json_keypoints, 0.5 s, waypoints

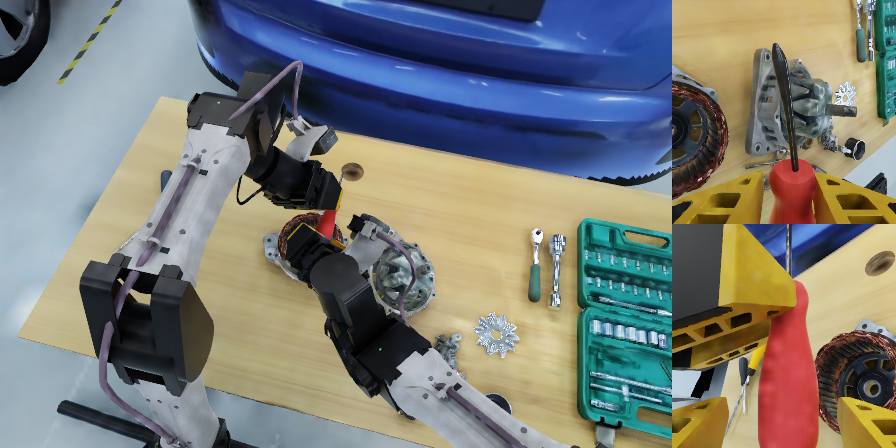R 337 142 209, 78 50 -37, 11 -69 -71, 54. L 395 145 223, 16 -61 -77, -16 -79 59, 24. Camera 47 37 824, 46 12 -88, 26 -97 0
{"right": {"points": [243.3, 81.6, 253.2, 333.2, 167.4, 234.9, 341.1, 116.0, 182.2]}, "left": {"points": [375.4, 219.0, 315.4, 391.1, 128.1, 235.6, 398.1, 162.4, 209.7]}}

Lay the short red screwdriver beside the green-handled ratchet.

{"right": {"points": [249.5, 80.2, 257.9, 345.1, 144.3, 222.5, 347.1, 130.3, 208.3]}, "left": {"points": [375.5, 219.8, 315.6, 393.4, 138.2, 228.8, 396.7, 154.0, 217.0]}}
